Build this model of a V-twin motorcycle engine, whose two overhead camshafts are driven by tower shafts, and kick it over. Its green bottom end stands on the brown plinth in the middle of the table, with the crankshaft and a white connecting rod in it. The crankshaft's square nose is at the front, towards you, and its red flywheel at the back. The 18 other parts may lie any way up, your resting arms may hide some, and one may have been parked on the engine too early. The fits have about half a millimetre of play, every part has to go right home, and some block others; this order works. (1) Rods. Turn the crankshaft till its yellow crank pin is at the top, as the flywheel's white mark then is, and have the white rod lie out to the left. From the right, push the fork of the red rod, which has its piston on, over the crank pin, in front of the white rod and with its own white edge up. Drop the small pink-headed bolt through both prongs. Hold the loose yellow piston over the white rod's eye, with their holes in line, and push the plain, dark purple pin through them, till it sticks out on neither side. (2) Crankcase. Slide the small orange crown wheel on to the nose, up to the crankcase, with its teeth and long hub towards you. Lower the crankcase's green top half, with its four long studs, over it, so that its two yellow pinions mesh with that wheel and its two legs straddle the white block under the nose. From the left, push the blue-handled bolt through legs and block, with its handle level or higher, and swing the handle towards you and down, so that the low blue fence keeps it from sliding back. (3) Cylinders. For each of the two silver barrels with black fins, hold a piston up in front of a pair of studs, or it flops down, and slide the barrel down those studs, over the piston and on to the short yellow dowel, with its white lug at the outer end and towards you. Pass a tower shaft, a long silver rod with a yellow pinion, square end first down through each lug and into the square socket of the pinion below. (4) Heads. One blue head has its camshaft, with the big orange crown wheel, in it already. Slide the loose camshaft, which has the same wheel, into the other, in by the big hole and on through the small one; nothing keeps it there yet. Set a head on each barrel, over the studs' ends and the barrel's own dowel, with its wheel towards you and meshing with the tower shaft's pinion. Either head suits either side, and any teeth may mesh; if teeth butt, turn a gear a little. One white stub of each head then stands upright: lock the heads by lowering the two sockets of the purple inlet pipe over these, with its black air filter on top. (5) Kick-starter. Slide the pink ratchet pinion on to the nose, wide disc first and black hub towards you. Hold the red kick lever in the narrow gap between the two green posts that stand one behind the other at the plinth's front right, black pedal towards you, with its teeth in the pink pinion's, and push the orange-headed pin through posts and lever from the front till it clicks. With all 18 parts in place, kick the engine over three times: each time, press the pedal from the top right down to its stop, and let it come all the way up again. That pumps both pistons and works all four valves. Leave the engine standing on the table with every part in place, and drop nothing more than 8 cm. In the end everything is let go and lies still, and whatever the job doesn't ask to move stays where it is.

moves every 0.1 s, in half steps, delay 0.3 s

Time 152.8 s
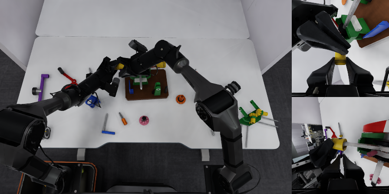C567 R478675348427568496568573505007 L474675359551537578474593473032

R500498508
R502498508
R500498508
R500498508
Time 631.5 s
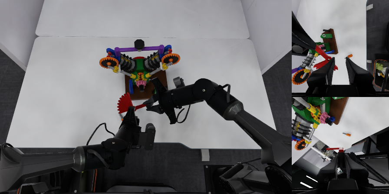C567 R504660309430571506543549424018 L494676296514580559480560423038

L490572496492528542500
L488570501490528541500
L488568503488528541500
L486560507488528539500
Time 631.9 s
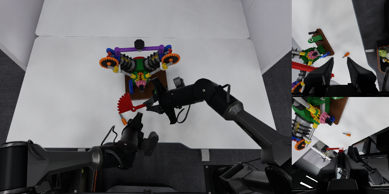C567 R504660309430571506543549424018 L492688296503583556454551427039

L486554509488528539500
L487542513486528535500
L487534515486528533500
L493520512489518523500
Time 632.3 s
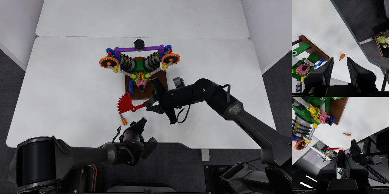C567 R504660309430571506543549424018 L489700296491586551433532433039

L491510514491516518500
L489504519491514516500
L487502521491516518500
L487502519491514518500
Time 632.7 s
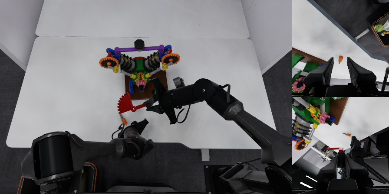C567 R504660309430571506543549424018 L487705298484587547421517441039

L490498510495508512500
L490494510496504510500
L491490512496504510500
L489488515496506510500
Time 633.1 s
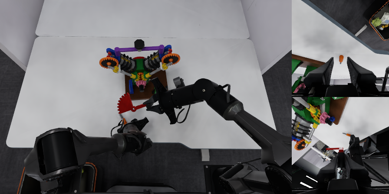C567 R504660309430571506543549424018 L485706301481588544415508448039

L487488515496506510500
L490490510498504508500
L494490506
L498492504
